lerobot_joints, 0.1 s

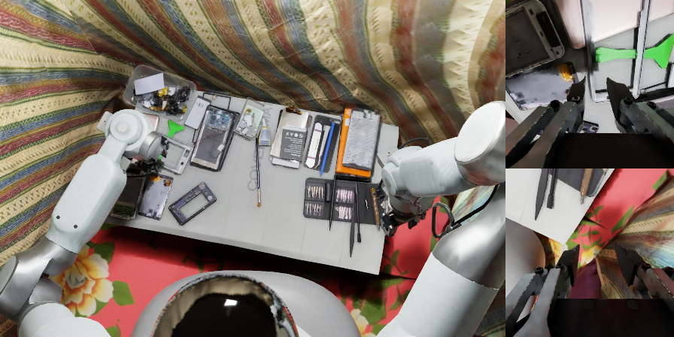R joints 58 69 -150 108 136 -27 5, 276 -345 105, -24 -17 -96, 43 -90 5, 44. L joints 38 -57 2 -90 -128 2 -87, 437 228 39, 5 -4 -100, 87 -49 6, 25. Camera 116 -24 1369, 23 2 -97, 3 -100 -1
{"right_j1.pos": 57.6, "right_j2.pos": 68.7, "right_j3.pos": -149.8, "right_j4.pos": 108.1, "right_j5.pos": 136.1, "right_j6.pos": -27.4, "right_j7.pos": 5.3, "right_grip.pos": 48, "left_j1.pos": 37.5, "left_j2.pos": -56.8, "left_j3.pos": 2.2, "left_j4.pos": -90.5, "left_j5.pos": -128.2, "left_j6.pos": 1.6, "left_j7.pos": -87.5, "left_grip.pos": 27}

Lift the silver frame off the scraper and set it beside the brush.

{"right_j1.pos": 57.6, "right_j2.pos": 68.7, "right_j3.pos": -149.8, "right_j4.pos": 108.1, "right_j5.pos": 136.1, "right_j6.pos": -27.4, "right_j7.pos": 5.3, "right_grip.pos": 49, "left_j1.pos": 31.6, "left_j2.pos": -54.5, "left_j3.pos": 11.4, "left_j4.pos": -87.9, "left_j5.pos": -132.6, "left_j6.pos": -9.7, "left_j7.pos": -87.5, "left_grip.pos": 27}
